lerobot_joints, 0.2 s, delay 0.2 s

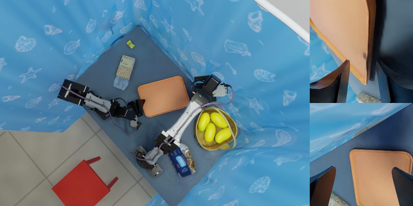R joints 9 121 121 -58 -1 47, 496 -117 193, 51 10 -85, -50 -77 -39, 86. L joints -62 76 14 13 -26 65, 211 59 27, 67 -31 -68, -60 31 -74, 41. Camera 137 -149 1356, 10 11 -99, 74 -67 0
{"right_j1.pos": 9.4, "right_j2.pos": 121.2, "right_j3.pos": 120.8, "right_j4.pos": -58.1, "right_j5.pos": -1.2, "right_j6.pos": 47.2, "right_grip.pos": 99, "left_j1.pos": -61.7, "left_j2.pos": 75.6, "left_j3.pos": 13.6, "left_j4.pos": 13.4, "left_j5.pos": -26.2, "left_j6.pos": 65.1, "left_grip.pos": 47}

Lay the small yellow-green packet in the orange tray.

{"right_j1.pos": 3.8, "right_j2.pos": 114.9, "right_j3.pos": 125.8, "right_j4.pos": -59.4, "right_j5.pos": -1.4, "right_j6.pos": 46.0, "right_grip.pos": 100, "left_j1.pos": -60.7, "left_j2.pos": 70.2, "left_j3.pos": 19.6, "left_j4.pos": -6.9, "left_j5.pos": -20.4, "left_j6.pos": 62.5, "left_grip.pos": 47}
